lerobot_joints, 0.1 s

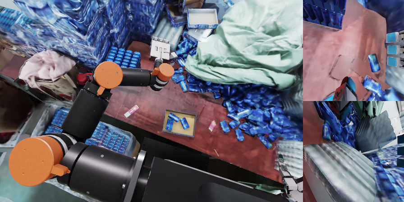R joints 91 -58 11 79 -105 -128 -41, 279 -477 146, 79 1 -61, -32 86 -40, 141, tips -101 -34 149, -164 -200 127, -134 -219 125, -105 -237 123. L joints -13 100 -151 63 -32 -74 82, 643 265 68, -9 15 -98, 75 66 3, 103, tips -103 47 144, -134 170 142, -105 186 141, -73 196 139. Camera 85 158 939, 31 10 -95, 30 -95 0
{"right_j1.pos": 91.1, "right_j2.pos": -58.5, "right_j3.pos": 10.5, "right_j4.pos": 79.3, "right_j5.pos": -105.2, "right_j6.pos": -128.4, "right_j7.pos": -41.3, "right_grip.pos": 100, "right_thumb_x.pos": -101.4, "right_thumb_y.pos": -33.6, "right_thumb_z.pos": 149.5, "right_index_x.pos": -163.8, "right_index_y.pos": -200.2, "right_index_z.pos": 126.9, "right_middle_x.pos": -134.5, "right_middle_y.pos": -218.5, "right_middle_z.pos": 124.7, "right_ring_x.pos": -105.4, "right_ring_y.pos": -236.9, "right_ring_z.pos": 122.8, "left_j1.pos": -13.3, "left_j2.pos": 99.9, "left_j3.pos": -150.6, "left_j4.pos": 63.0, "left_j5.pos": -31.5, "left_j6.pos": -73.8, "left_j7.pos": 82.3, "left_grip.pos": 71, "left_thumb_x.pos": -102.8, "left_thumb_y.pos": 47.4, "left_thumb_z.pos": 144.0, "left_index_x.pos": -134.3, "left_index_y.pos": 170.2, "left_index_z.pos": 142.1, "left_middle_x.pos": -105.3, "left_middle_y.pos": 186.3, "left_middle_z.pos": 141.1, "left_ring_x.pos": -72.7, "left_ring_y.pos": 195.8, "left_ring_z.pos": 139.2}

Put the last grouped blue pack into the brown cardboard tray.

{"right_j1.pos": 91.1, "right_j2.pos": -58.5, "right_j3.pos": 10.5, "right_j4.pos": 79.3, "right_j5.pos": -105.2, "right_j6.pos": -128.4, "right_j7.pos": -41.3, "right_grip.pos": 100, "right_thumb_x.pos": -101.6, "right_thumb_y.pos": -33.6, "right_thumb_z.pos": 149.5, "right_index_x.pos": -163.8, "right_index_y.pos": -200.2, "right_index_z.pos": 126.9, "right_middle_x.pos": -134.5, "right_middle_y.pos": -218.6, "right_middle_z.pos": 124.7, "right_ring_x.pos": -105.4, "right_ring_y.pos": -236.9, "right_ring_z.pos": 122.8, "left_j1.pos": -12.4, "left_j2.pos": 100.4, "left_j3.pos": -150.2, "left_j4.pos": 61.0, "left_j5.pos": -31.2, "left_j6.pos": -72.5, "left_j7.pos": 82.6, "left_grip.pos": 74, "left_thumb_x.pos": -102.5, "left_thumb_y.pos": 48.0, "left_thumb_z.pos": 143.8, "left_index_x.pos": -133.8, "left_index_y.pos": 169.5, "left_index_z.pos": 142.2, "left_middle_x.pos": -104.8, "left_middle_y.pos": 185.6, "left_middle_z.pos": 141.2, "left_ring_x.pos": -72.3, "left_ring_y.pos": 195.0, "left_ring_z.pos": 139.3}
